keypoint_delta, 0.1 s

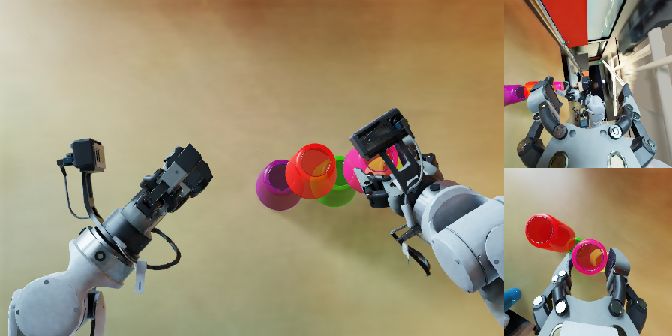R 179 1016 225, -36 75 56, 84 0 55, 62. L -64 862 200, 67 -9 73, 1 -99 -14, 107. Camera 1174, 0 98 21, 100 0 0

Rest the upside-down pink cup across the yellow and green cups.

R500503499531500520469501480 L500500500500496499500505501
